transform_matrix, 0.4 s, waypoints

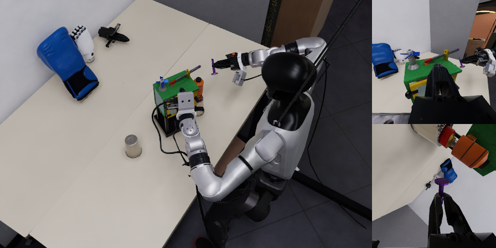R 322 -171 168, 83 35 -43, 10 66 74, 9. L 332 54 248, 63 -78 0, -78 -63 0, 0. Camera -96 729 1237, 29 -48 -83, -85 -52 0
right matrix: -0.546 0.099 0.832 0.322 0.659 0.664 0.353 -0.171 -0.517 0.741 -0.428 0.168; gripper: 0.009
left matrix: 0.002 -0.778 0.629 0.332 0.002 -0.629 -0.778 0.054 1.000 0.003 0.001 0.248; gripper: 0.000

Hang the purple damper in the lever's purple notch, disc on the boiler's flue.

right matrix: -0.460 -0.462 0.758 0.326 0.233 0.761 0.605 -0.145 -0.857 0.455 -0.243 0.215; gripper: 0.000
left matrix: 0.002 -0.778 0.628 0.333 0.003 -0.628 -0.778 0.054 1.000 0.003 0.001 0.248
